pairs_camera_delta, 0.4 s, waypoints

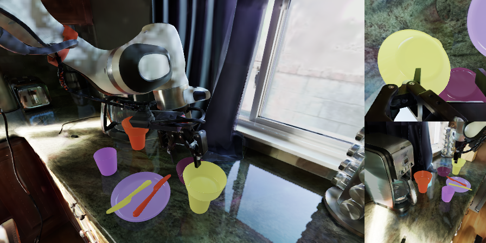R 11 115 504, 18 93 33, -81 -5 58, 76. Camera 493, 2 -88 -47

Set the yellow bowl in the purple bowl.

position x=+0 y=+17 z=+13 rotation rx=+0.5 ry=-0.1 rz=-0.3 grip=-60
